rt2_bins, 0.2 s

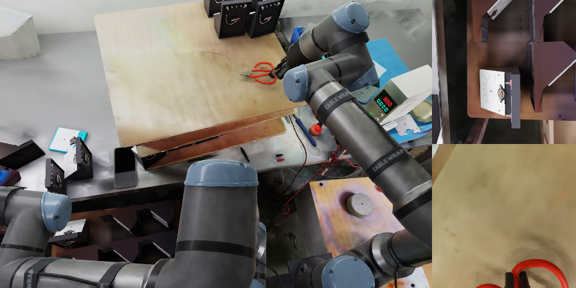R 615 -85 315, 29 28 -92, -69 72 0, 7. L 300 648 142, 4 0 -100, -100 0 -4, 87. Camera 53 278 1027, 43 -16 -89, -19 -98 9

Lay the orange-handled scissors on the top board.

0 128 128 127 128 128 128 255 128 128 128 128 128 128 0
